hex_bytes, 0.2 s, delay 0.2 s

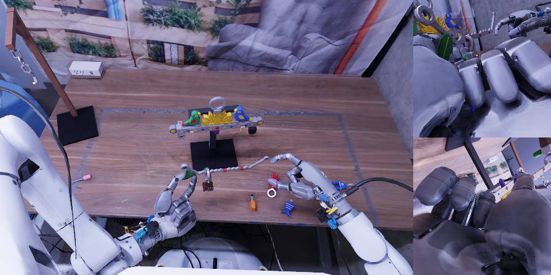R 192 684 365, -89 39 25, -20 15 -97, 48, tips -55 -135 241, -50 -192 241, -19 -135 143, 4 -133 146, 21 -137 140. L -50 659 338, 50 -67 55, 76 65 10, 22, tips -78 151 215, -80 184 217, -35 141 113, -14 141 110, 7 145 107. Camera 881, 0 81 58, 100 0 0

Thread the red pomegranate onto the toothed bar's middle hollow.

84E7F381877C917686727800800800800800800800800800800800800800800800800800800800800800FFF800800800800800800800800800800800800800800800
